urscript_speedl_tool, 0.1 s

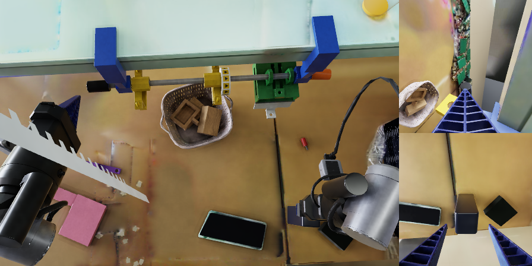R 289 764 -11, 2 100 1, 100 -2 -4, 72. L -253 572 212, 3 49 87, -3 -87 49, 0. Camera 924, 0 97 24, 100 0 0

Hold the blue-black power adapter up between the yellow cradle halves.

speedl(in_tool([-0.014, 0.001, 0.014, 0.05, -0.03, 0.08]), a=5) # right
rq_move(77) # right
speedl(in_tool([0.000, 0.000, 0.000, 0.00, 0.00, 0.00]), a=5) # left
rq_move(255) # left
